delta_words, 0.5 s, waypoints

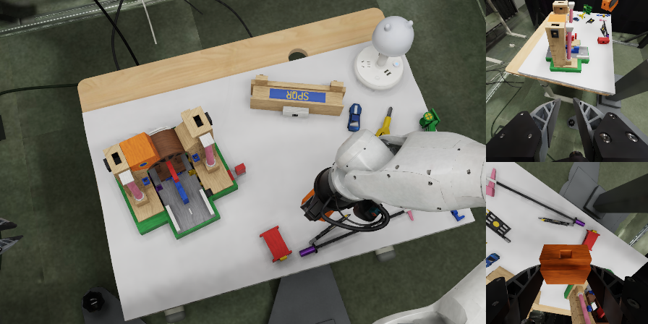R 144 1042 280, -20 98 5, -68 -10 -73, 55. L -431 1008 200, 55 78 30, 48 0 -88, 21. Camera 1230, 0 95 32, 100 0 0

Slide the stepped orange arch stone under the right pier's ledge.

R left 130 up 37 away 5 tipaway 9 ccw 32 tipleft 10 close 41 L open 1
